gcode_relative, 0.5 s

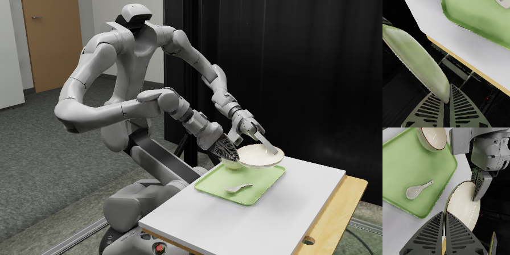R 394 -89 172, 54 48 -69, 51 46 73, 5. L 493 39 175, 87 -38 -32, 9 75 -65, 11. Base. Camera 982 -1216 750, -54 77 -34, 82 57 0

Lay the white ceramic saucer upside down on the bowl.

T1 G91 G1 X0.2 Y2.6 Z2.4 A0.5 B-0.3 C0.0 S27.6
T2 G91 G1 X-1.0 Y0.6 Z-3.2 A0.0 B0.0 C0.0 S0.0
